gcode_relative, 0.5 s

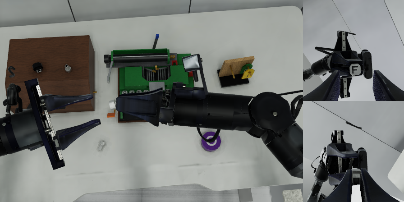R 220 12 449, 18 98 -6, 49 -14 -86, 8. L 211 74 444, 29 -95 -11, 85 21 49, 36. Camera 23 -17 946, 37 -2 -93, -7 -100 0

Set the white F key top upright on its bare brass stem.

T1 G91 G1 X0.0 Y0.4 Z0.0 A0.1 B0.1 C-0.1 S0.1
T2 G91 G1 X-0.1 Y-0.1 Z-0.1 A0.0 B-0.2 C0.0 S36.3
